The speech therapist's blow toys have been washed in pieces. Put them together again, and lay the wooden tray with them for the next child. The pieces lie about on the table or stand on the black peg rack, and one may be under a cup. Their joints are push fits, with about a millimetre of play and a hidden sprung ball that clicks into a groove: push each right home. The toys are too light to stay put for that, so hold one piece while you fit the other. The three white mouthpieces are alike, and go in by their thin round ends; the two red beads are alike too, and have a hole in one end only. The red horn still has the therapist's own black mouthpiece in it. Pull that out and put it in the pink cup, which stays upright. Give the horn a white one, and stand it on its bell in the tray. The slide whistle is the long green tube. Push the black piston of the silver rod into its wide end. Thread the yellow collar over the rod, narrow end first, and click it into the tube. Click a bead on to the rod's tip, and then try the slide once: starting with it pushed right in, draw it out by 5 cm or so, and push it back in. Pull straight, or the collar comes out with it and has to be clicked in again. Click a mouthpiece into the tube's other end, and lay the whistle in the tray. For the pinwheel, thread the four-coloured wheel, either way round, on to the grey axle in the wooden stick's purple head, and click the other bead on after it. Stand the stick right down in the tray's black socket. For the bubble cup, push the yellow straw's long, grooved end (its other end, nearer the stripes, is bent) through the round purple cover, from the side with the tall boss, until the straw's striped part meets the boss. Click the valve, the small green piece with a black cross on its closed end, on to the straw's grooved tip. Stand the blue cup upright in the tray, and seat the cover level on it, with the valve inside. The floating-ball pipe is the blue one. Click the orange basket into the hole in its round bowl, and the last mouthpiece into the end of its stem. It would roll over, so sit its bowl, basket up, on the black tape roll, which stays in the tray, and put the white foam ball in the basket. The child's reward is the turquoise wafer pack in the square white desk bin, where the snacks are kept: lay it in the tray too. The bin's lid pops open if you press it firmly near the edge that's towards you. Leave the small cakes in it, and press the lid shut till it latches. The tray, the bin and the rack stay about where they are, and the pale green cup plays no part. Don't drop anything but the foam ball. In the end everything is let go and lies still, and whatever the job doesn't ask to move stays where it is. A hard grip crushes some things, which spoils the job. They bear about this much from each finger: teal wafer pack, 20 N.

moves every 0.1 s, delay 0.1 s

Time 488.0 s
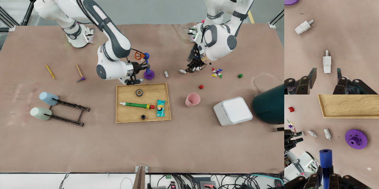C570 R509690370563562548426565513014e401586417 L582718381470594515542499591041e624566443

R501488512493489480490 L496500499
R501490510495492484490 L496500499
R501491510495493484490 L496500499
R502491510494493483490 L496500499
R502492509496494486490 L496501499
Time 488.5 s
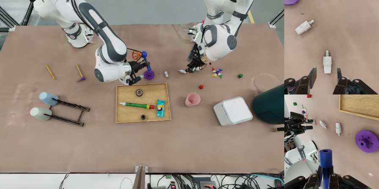C570 R509687373567552552440580497014e400586415 L582718380469594515541499591041e624566443

R501495507498497490490 L498501500
R501496504500499494490
R501497502500501496490
R502497502 L502501500
R502498502 L502501500
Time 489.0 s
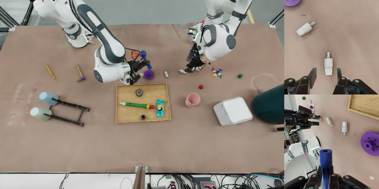C570 R509686375569548554448585491014e399586415 L580718380469594514541500591041e624566443

R501498502
R501498502
R501498501
R501498501
R501498501
R501498501
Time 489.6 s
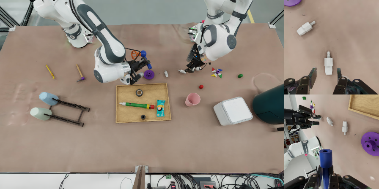C570 R509686375569548554448585491014e399586415 L581718380469594514541500591041e624566443

R501498501
hold
hold
hold
hold
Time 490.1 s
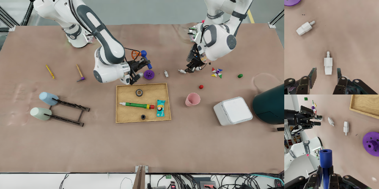C570 R510686375571546554450586492014e399586415 L581718380469594514541500591041e624566442

hold
hold
hold
hold
hold
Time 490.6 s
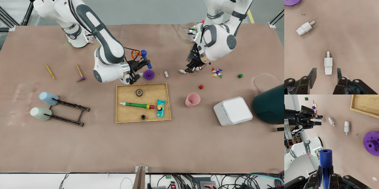C570 R510686375571546553450586492014e398586415 L581718380469594514541500591041e624566442

hold
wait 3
L496509501
L493517503500499500500
L494518503
L494521503
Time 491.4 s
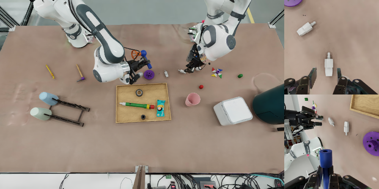C570 R510686375571546553450586492014e398586415 L580720381468594513540501592041e623566441

L493521502
L492517500
L491515498
L491513496
L490511495
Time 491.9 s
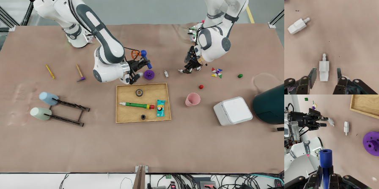C570 R510686375571546553450586492014e398586415 L579726383469594513540500592041e618568436

L490510495
L490510496
L491508496
L492507496
L492506495
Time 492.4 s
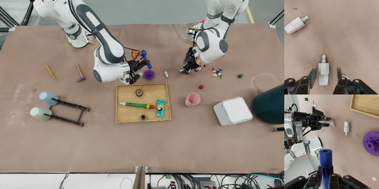C570 R510686375571546553450586492014e398586415 L578730383469594513540500592041e614569433

L492504495
L492503495
L493502495
L493501495
L493501495
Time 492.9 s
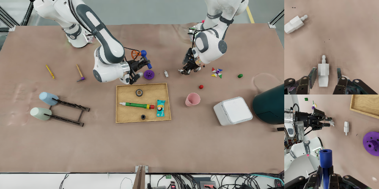C570 R510686375571546553450586492014e398586415 L578731383469594514540500592041e613570432

L493501496
L493501496
L493501496
L493500496
L493500496
L494501496
L496501496
L496501497
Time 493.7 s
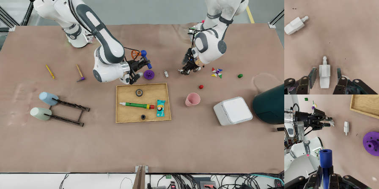C570 R510686375571546553450586492014e398586415 L577731383469594513540500592041e613570431

L496500497
L496500497
L496500497
L496500497
L496500497
L496500497
L497500497
L498500498
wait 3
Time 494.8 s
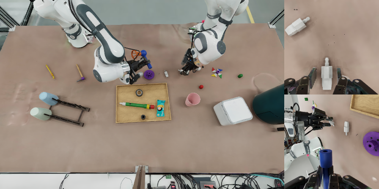C570 R510686375571546553450586492014e398586415 L576731382469594513541500591041e612571431

hold
L501500500501499500460
L501500500501498500460
L500500500501499500462
L500500500501499500478
L500500500501499500480
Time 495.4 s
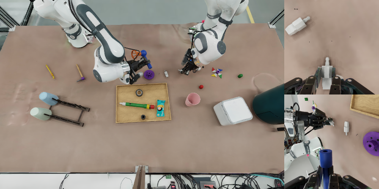C570 R510686375571546553450586492014e398586415 L576731382469594513540500592021e612571431

L500500501501499500480
L500500501501499500480
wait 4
L500490501
L500480501
L492469496500504501490
L484457490499507503490
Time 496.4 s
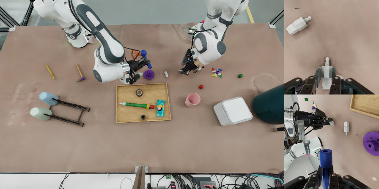C570 R510686375571546553450586492014e398586415 L576730382470594514539499592021e613570431

L483455489499508504490
L478456485498510505490
L476461484499512506490
L472464481499513506490
L481473486499510504490
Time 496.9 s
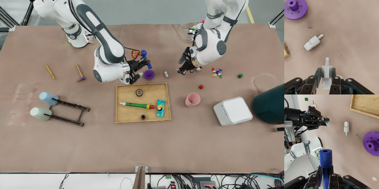C570 R510686375571546553450586492014e398586415 L566719377466592517547501588021e616568435

L480476483498511503490
L478478483498513503490
L472477480498516504490
L479483484498513503490
L477486481498514502490
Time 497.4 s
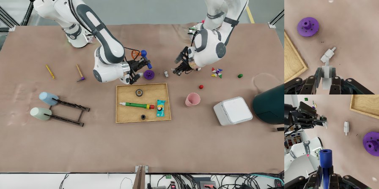C570 R510686375571546553450586492014e398586415 L556710370461590520556505583021e616569435

L476487480498515502490
L470485477498517503490
L478489481498513502490
L477488479498513503490
L476487478497514503490
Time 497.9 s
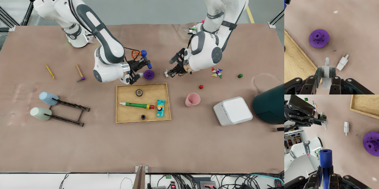C570 R510686375571546553450586492014e398586415 L545704364459588524565510575021e612571431

L471483476497516504490
L479487480497513503490
L478486479497514503490
L477486478497514503490
L473483476497516504490
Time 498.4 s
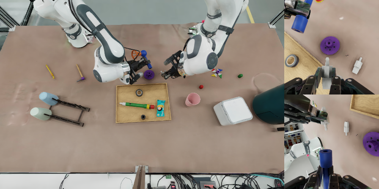C570 R510686375571546553450586492014e398586415 L534698357456586528573516566021e608574426

L470481477497515504490
L472483480497515504490
L477487484497513503490
L483490492497511501490
L488493498497508500490
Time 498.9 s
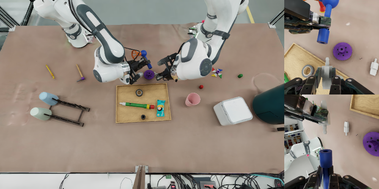C570 R510686375571546553450586492014e398586415 L522692352454583532580522556021e605577421

L491493502497507499490
L497495502497506499490
L500495503497505498490
L501496504498504498490
L501496506498504498490
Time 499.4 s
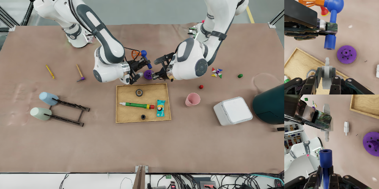C570 R510686375571546553450586492014e398586415 L518691353453582534581524554021e603578420

L502496506498504498490
L502495507498504498490
L502495508497503498490
L503495507497503498490
L504495506497503498490
